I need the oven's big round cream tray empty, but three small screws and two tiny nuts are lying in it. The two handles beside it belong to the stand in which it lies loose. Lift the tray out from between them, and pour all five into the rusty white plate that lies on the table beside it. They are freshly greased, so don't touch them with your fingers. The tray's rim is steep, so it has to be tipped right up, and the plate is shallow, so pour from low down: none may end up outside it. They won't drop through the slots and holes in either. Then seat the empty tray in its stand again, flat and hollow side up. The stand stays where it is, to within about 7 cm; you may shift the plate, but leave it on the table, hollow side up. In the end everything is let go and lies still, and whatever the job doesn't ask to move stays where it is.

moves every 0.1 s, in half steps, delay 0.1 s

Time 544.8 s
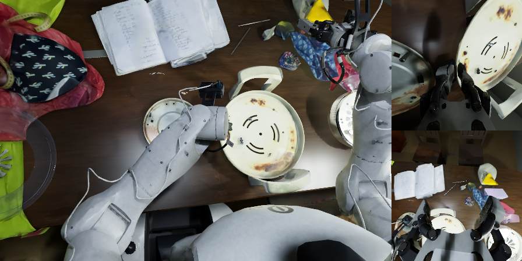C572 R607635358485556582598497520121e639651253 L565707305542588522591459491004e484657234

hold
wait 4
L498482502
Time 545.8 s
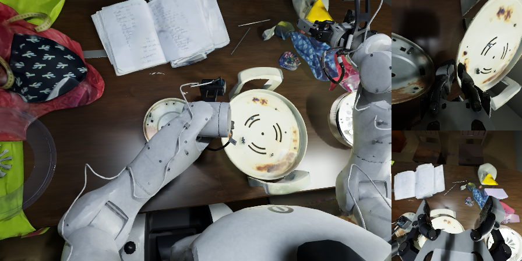C572 R607635358485556582598497520121e639651253 L565698304541589521591460492004e483655237

L503384510
L501430508
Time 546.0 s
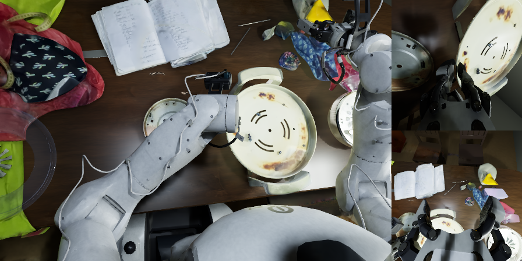C572 R607635358485556582598497520121e639651253 L565687304541589521591459492004e482653241

L501472508
hold
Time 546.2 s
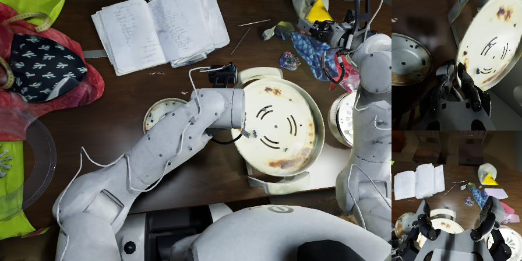C572 R607635358485556582598497520121e639651253 L565681305542588522591459491004e481651244

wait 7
L500494506500504500497
L499488512500508500497
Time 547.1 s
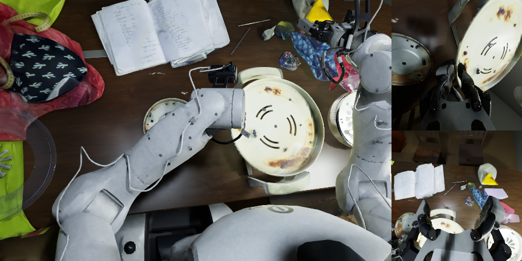C572 R607635358485556582598497520121e639651253 L565681305542588522591459491004e481651245

L490480529502516500497
L482474543504524500497e476462548
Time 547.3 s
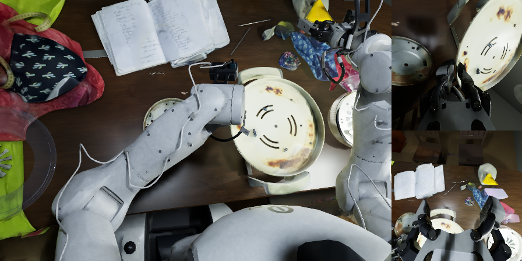C572 R607635358485556582598497520121e639651253 L565679306543588520590459486004e480650247

L469472556512524501497e462456547
L457476565520524504497
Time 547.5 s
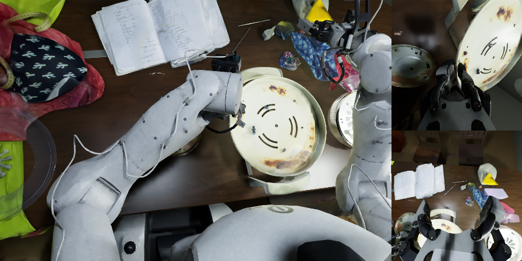C572 R607635358485556582598497520121e639651253 L563676310545587518588459477004e478646251

L453482556520524502497
L451486556518522499497
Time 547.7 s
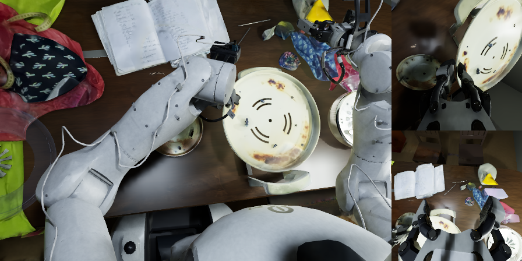C572 R607635358485556582598497520121e639651253 L559674316546587520586462466004e474643253

L449490556516520497497e451464516
L449494556516518497497e449460516
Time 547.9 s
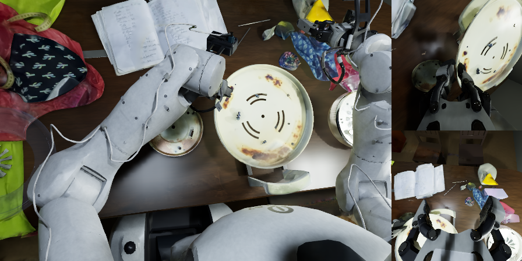C572 R607635358485556582598497520121e639651253 L555673321549585521582463456004e471641254

L441500557516518499497
L446502552514520497497
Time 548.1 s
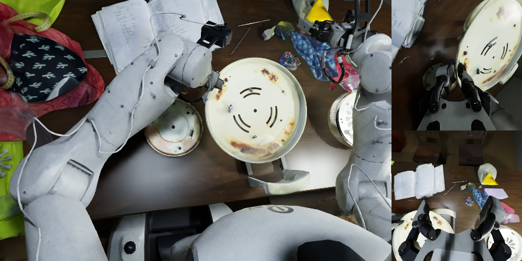C572 R607635358485556582598497520121e639651253 L550672327551583523578466448004e466637256

L448504552514520495497
L447506554514520495497
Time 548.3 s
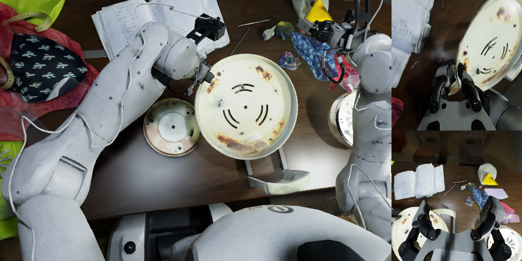C572 R607635358485556582598497520121e639651253 L545672331554581523573468440004e464635256

L467506533508510497497
L471508530508508497497e485482507
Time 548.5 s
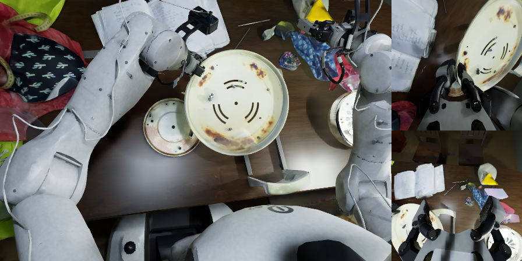C572 R607635358485556582598497520121e639651253 L540673336557579523569470434004e462634257

L473510530510514495497e487482507
L463514533508512497497
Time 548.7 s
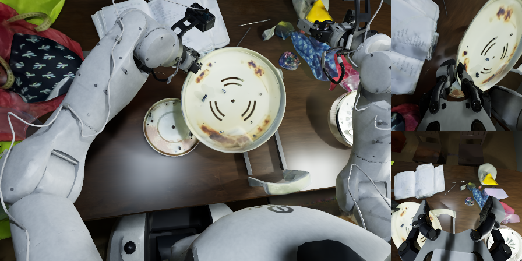C572 R607635358485556582598497520121e639651253 L538674339559577523565471430004e461633257

L480508518504506498497
L487506515504504498497
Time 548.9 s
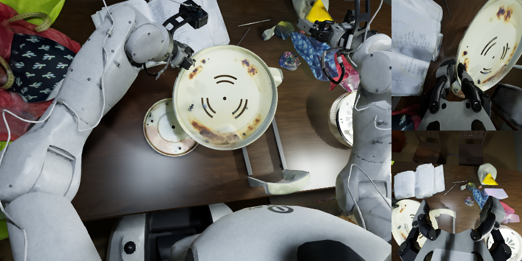C572 R607635358485556582598497520121e639651253 L535675341561576523562473427004e460631258

L489508515506508496497
L487512517504508496497
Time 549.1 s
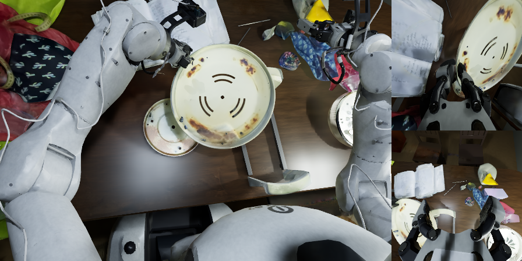C572 R607635358485556582598497520121e639651253 L534675343562575523560474425004e461631258

L491510513502506496497
L495506512502504496497
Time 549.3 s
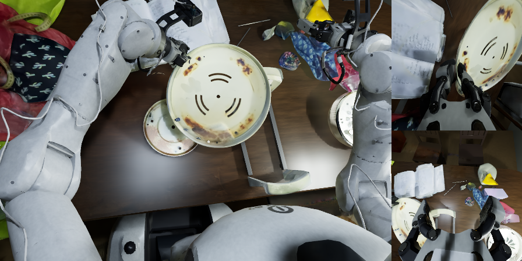C572 R607635358485556582598497520121e639651253 L532676344563574522558474423004e461631259

L495504510502504498497
L495504508504504498497
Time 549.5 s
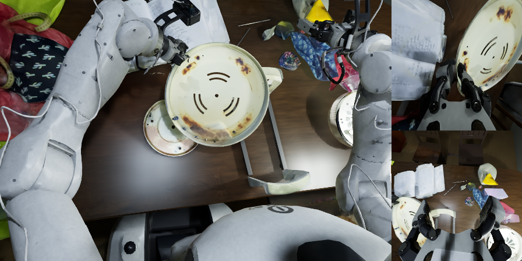C572 R607635358485556582598497520121e639651253 L531677345564574522556474422004e461630259

L497504508504504496497
L495506508502504496497
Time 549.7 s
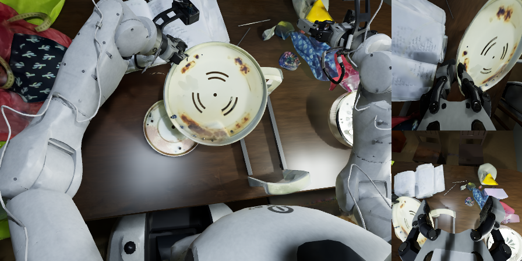C572 R607635358485556582598497520121e639651253 L531677346565573522555475420004e461630259

L498506506
hold
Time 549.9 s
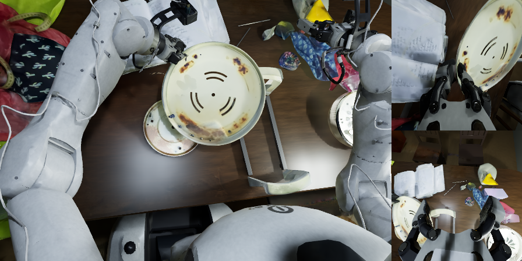C572 R607635358485556582598497520121e639651253 L530678347565572522554475420004e462630260

hold
hold
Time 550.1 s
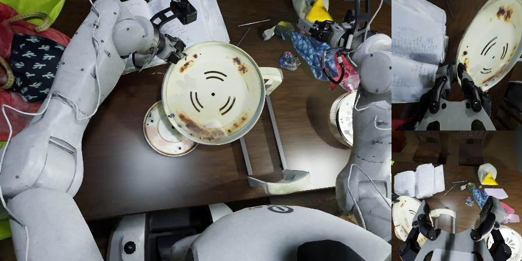C572 R607635358485556582598497520121e639651253 L530678347566572522554475419004e462630260

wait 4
L502492500504504500497
L502486500510508499497
L504470502520514500497
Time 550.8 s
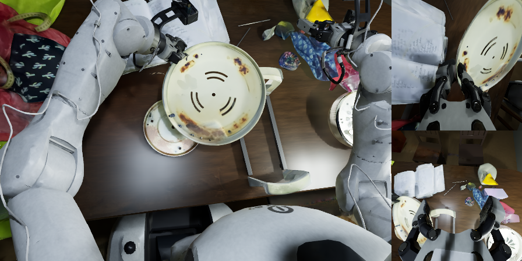C572 R607635358485556582598497520121e639651253 L531677347566571522552477418004e462630260

L502462504528518498497
L504456506532518499497
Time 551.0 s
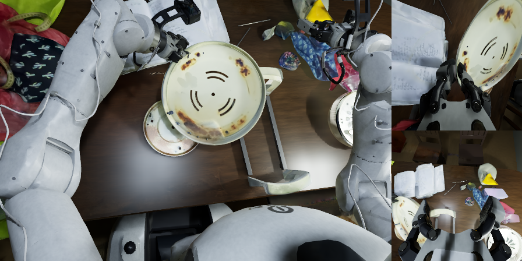C572 R607635358485556582598497520121e639651253 L532674347568569524547484413004e460629259

L499458508532518501497
L500458506532518501497
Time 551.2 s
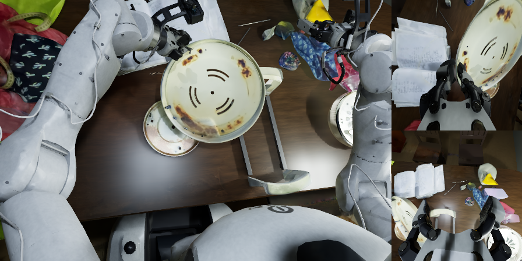C572 R607635358485556582598497520121e639651253 L532669348570566527541495409004e459629258

L497456508534516501497
L494456502536512501497
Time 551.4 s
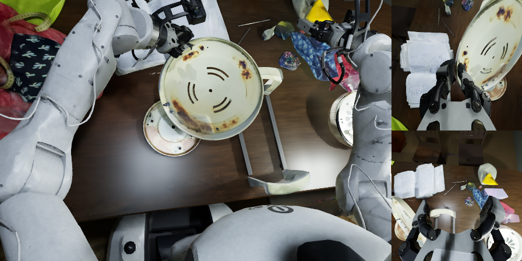C572 R607635358485556582598497520121e639651253 L532665349572563531535506406004e457629257

L490460495536510501497e460490475
L480464478535506495497e443492455
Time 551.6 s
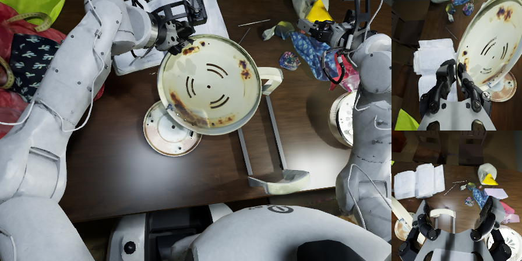C572 R607635358485556582598497520121e639651253 L532660350573558536531519407004e454629255

L469468467533502493497
L466478451531498488497
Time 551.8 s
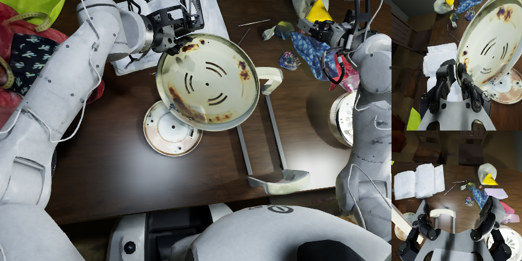C572 R607635358485556582598497520121e639651253 L530656348575551542530530409004e448628250

L466480443529496486497
L467484439525498488497
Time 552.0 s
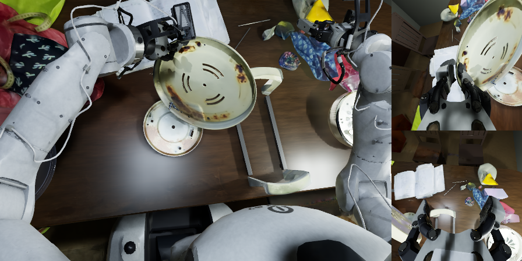C572 R607635358485556582598497520121e639651253 L527653343577542548532539414004e443629243

L467484441525498488497
L468488445523496488497
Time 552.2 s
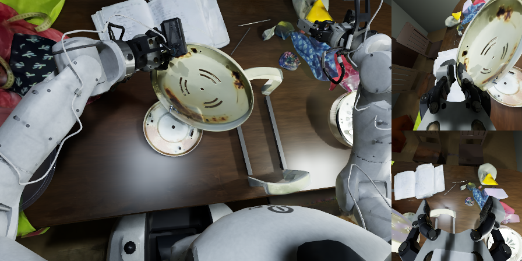C572 R607635358485556582598497520121e639651253 L523650338578534552535546418004e438629234

L472494448519496489497
L474496450519496491497
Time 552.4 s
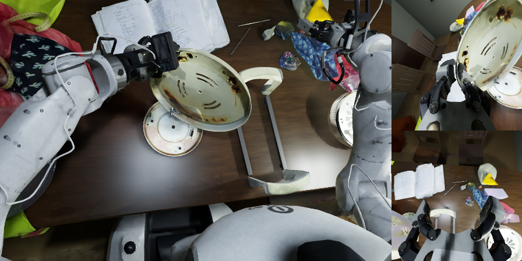C572 R607635358485556582598497520121e639651253 L520649333579526556538551423004e434627227

L476496452519498491497
L476498450519498491497
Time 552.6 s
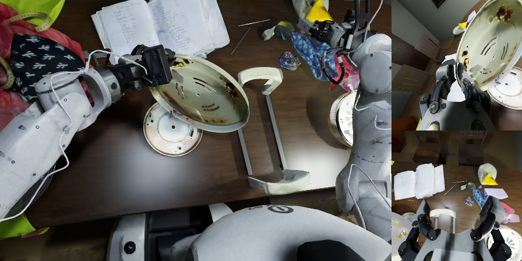C572 R607635358485556582598497520121e639651253 L518648328579518558541555427004e431625222

L476500452519496491497
L478502454517498493497
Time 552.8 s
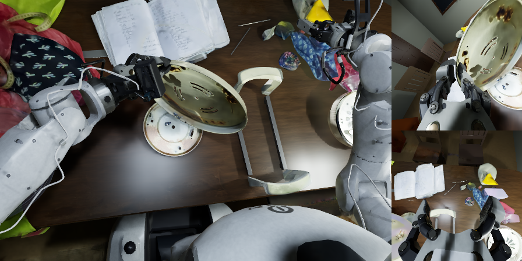C572 R607635358485556582598497520121e639651253 L516647323579511560543559432004e429623217

L483504461512498495497
L486504469510498495497
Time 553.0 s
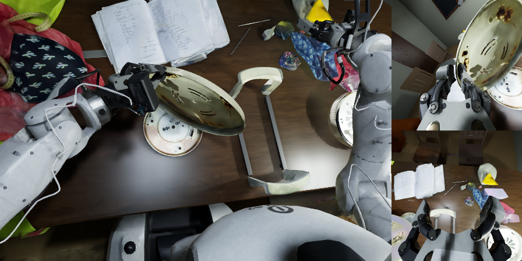C572 R607635358485556582598497520121e639651253 L514647319579506561545562436004e428621213

L494504479506500496497
L493504485506498498497
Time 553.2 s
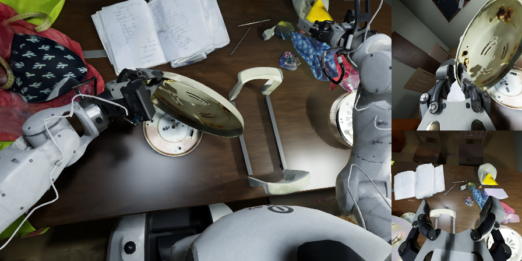C572 R607635358485556582598497520121e639651253 L513647317579502562547563438004e427620211

L491500485508498499497
L493502483
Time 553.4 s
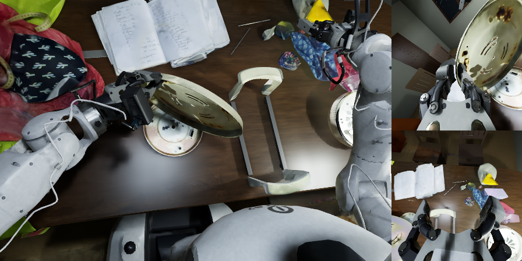C572 R607635358485556582598497520121e639651253 L512647315578500562548564440004e427620210

L493502487504500498497
L495500490506500498497
